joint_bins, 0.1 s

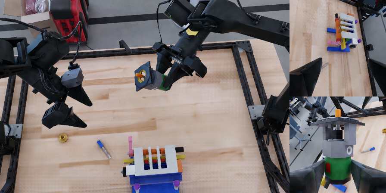R joints -34 96 89 -59 -65 148, 66 -76 298, -66 64 -39, 74 46 -49, 40. L joints 14 77 81 -60 31 1, -8 130 289, -38 -58 -72, -90 8 42, 75. Camera -271 -10 904, 44 -3 -90, -8 -100 -1

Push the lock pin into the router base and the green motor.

125 124 126 130 129 136 0 130 132 116 134 128 160 241
